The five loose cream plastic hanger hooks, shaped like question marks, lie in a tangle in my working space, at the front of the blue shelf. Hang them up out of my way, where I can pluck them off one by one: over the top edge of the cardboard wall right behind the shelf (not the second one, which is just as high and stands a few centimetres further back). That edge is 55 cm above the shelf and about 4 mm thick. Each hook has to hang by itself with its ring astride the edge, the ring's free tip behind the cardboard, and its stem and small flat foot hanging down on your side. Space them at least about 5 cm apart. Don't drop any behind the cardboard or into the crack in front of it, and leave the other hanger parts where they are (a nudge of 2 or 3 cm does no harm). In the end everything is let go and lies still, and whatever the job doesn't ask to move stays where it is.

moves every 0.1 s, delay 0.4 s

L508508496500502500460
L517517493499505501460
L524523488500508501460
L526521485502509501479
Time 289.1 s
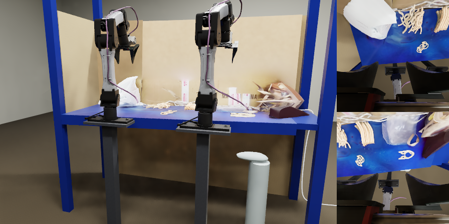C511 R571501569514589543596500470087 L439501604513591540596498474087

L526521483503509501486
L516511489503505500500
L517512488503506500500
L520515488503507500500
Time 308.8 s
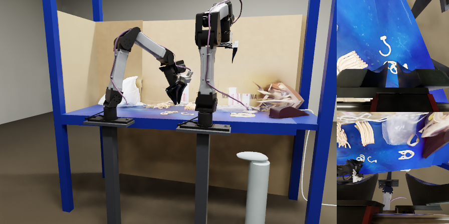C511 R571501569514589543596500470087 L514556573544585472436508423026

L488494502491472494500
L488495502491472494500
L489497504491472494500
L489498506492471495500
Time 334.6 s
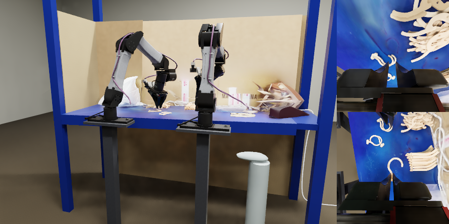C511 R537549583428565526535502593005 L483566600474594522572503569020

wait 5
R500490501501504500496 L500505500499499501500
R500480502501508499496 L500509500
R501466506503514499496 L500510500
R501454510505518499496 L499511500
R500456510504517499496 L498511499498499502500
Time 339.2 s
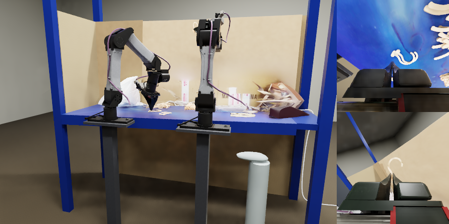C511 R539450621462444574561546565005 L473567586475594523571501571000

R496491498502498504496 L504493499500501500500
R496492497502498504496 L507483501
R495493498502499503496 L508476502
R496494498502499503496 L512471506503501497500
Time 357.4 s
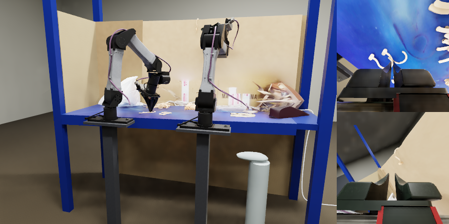C511 R552451626465438570551550570017 L472568585472594521571506571005

L502504496499500499519
L502502496499500500514
L503502497
L503502498
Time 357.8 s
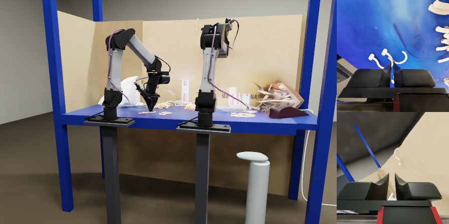C511 R552451626465438570551550570017 L472569585473594522571504571006

L503502498
L503502498
L503502498
L506493500500501499500
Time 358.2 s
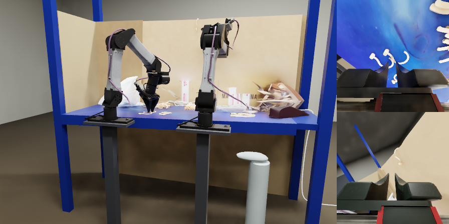C511 R552451626465438570551550570017 L472569585472594522571504571022

L508483502501501498500
L508472502
L509462505502500497500
L510459507503500495500
L511459508504500494500
L508469506503500495500
L506479505503500496500
L505485504502500496500
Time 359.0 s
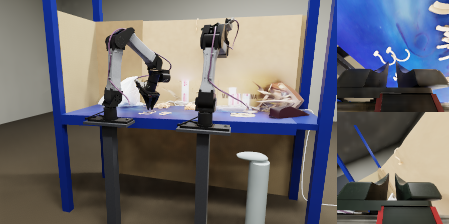C511 R552451626465438570551550570017 L472564584470593520571508570022

L505486504502500496500
L505486504502500496500
L505486504503500496500
L505486504503500496500
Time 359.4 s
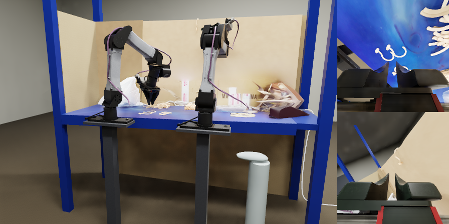C511 R552451626465438570551550570017 L473559585471593520571507570022

L505488504502500497500
L504490504502500497500
L504491504502500497500
L504492503502500497500
L504492503502500497500
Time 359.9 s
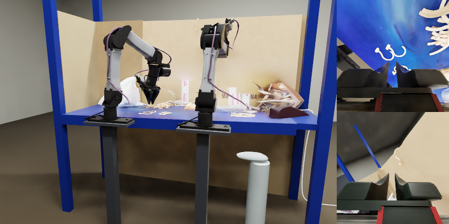C511 R552451626465438570551550570017 L473557585471593521571506570022

L504492503
L503492503
L503492503
L503492503
L503494503
L504494503
L503494502
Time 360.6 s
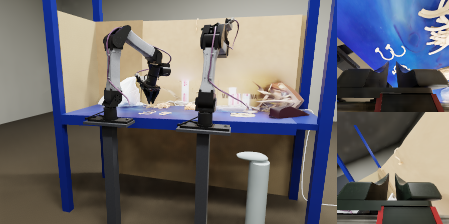C511 R552451626465438570551550570017 L473557585472594521571505570022

L503494502
L503494503
L503494503
L503494503
L503494503
L503494502
L503494502
L502496501
L502498501
L501498501
L501498501
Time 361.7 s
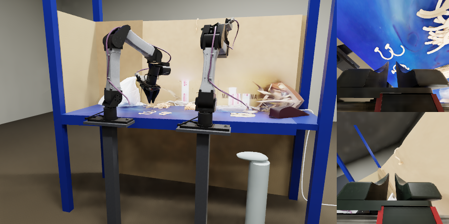C511 R552451626465438570551550570017 L474556585473594523571503570022

L501498501
L501498500
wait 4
L500498501501504500509
L500497501502509499509
L499496500504516499505
L496497499505522499500
L490502494504526502500
L487506492503528505500
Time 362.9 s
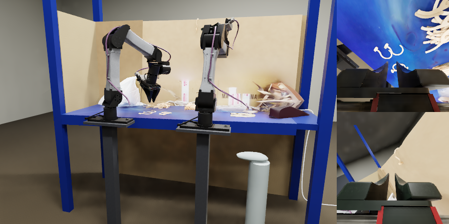C511 R552451626465438570551550570017 L474555586475594524572502570028

L487507491504529505500
L486508491504530505500
L485508490504530505500
L486509490503530505500
